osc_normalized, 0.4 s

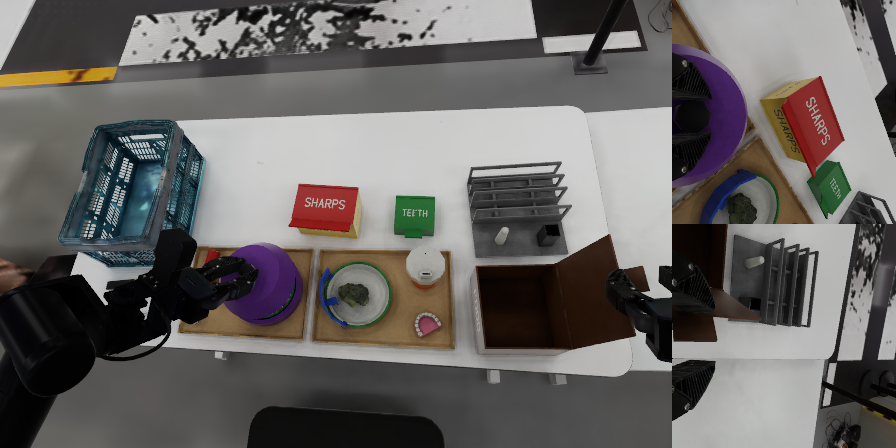R 323 -528 241, 65 -11 -75, 1 -99 16, 43. L 374 93 142, 52 -39 -76, -60 -80 1, 29. Camera 143 -205 858, 41 16 -90, 4 -99 -16

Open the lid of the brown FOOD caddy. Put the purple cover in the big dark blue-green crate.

[0.001, -0.069, -0.016, 0.024, 0.010, -0.007, 0.13, 0.002, 0.004, -0.006, 0.006, -0.002, 0.001, 1.00]
